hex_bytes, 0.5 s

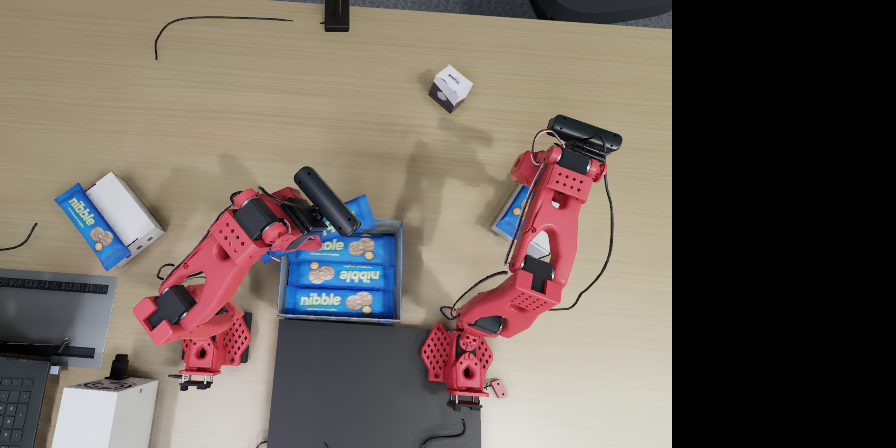R 293 599 223, 9 97 22, -89 -2 46, 48. L -35 535 138, 24 95 22, -32 -13 94, 35. Camera 700, 0 97 25, 100 0 0

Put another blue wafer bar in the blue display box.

7D675987D8297FC9409467785E37E08DB7A2AB6C0C
